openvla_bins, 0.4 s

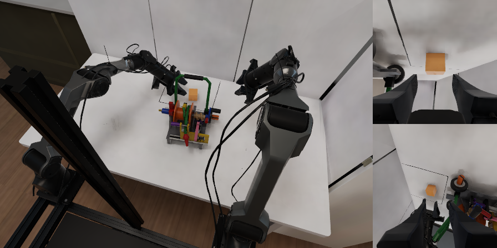R 196 -133 841, -38 18 91, -20 94 -27, 37. L -11 -160 1014, 74 42 53, 5 -82 57, 57. Camera 799, 0 -57 -82

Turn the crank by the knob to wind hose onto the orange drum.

128 128 128 128 128 128 97 128 128 128 128 128 128 147
